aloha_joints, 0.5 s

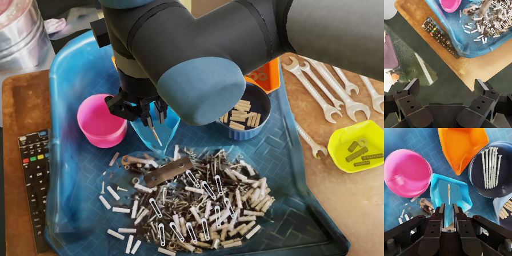R joints -158 -73 108 -125 -90 8, 454 47 98, 0 0 -100, 24 -97 0, 13. L joints -204 -116 115 -90 -90 17, 335 277 305, 0 0 -100, -66 -75 0, 85. Camera 84 58 742, 46 -9 -88, -19 -98 0
[-3.564, -2.022, 2.014, -1.564, -1.574, 0.298, 1.00, -2.758, -1.273, 1.890, -2.188, -1.573, 0.138, 0.15]

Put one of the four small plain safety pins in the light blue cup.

[-3.564, -2.022, 2.014, -1.564, -1.574, 0.298, 1.00, -2.585, -1.448, 2.185, -2.307, -1.573, 0.578, 0.15]
